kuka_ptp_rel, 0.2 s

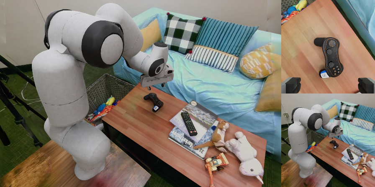R joints 7 10 -6 -133 1 142 -12, 520 13 635, 0 -1 -100, 84 -54 0, 78. Camera -50 -322 1269, 53 43 -73, 63 -78 0

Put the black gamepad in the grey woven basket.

PTP_REL {A1 -0.46, A2 2.15, A3 0.44, A4 1.31, A5 0.50, A6 0.71, A7 -1.99}
GRIP(78.0)
